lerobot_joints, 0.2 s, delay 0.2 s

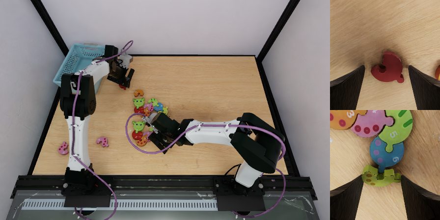R joints 59 99 52 -15 3 7, 188 -4 25, 30 37 -88, 78 -62 0, 60. L joints -7 137 107 -32 11 18, 535 227 19, 45 -22 -87, -46 -89 -1, 73. Camera -119 -3 849, 50 0 -86, 0 -100 0
{"right_j1.pos": 59.2, "right_j2.pos": 99.2, "right_j3.pos": 51.6, "right_j4.pos": -14.5, "right_j5.pos": 3.2, "right_j6.pos": 6.8, "right_grip.pos": 68, "left_j1.pos": -6.5, "left_j2.pos": 137.2, "left_j3.pos": 106.7, "left_j4.pos": -31.7, "left_j5.pos": 10.7, "left_j6.pos": 18.3, "left_grip.pos": 81}

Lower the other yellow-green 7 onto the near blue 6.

{"right_j1.pos": 58.7, "right_j2.pos": 99.8, "right_j3.pos": 51.8, "right_j4.pos": -14.7, "right_j5.pos": 2.7, "right_j6.pos": 6.9, "right_grip.pos": 54, "left_j1.pos": -6.4, "left_j2.pos": 137.2, "left_j3.pos": 107.2, "left_j4.pos": -32.4, "left_j5.pos": 10.7, "left_j6.pos": 18.0, "left_grip.pos": 81}
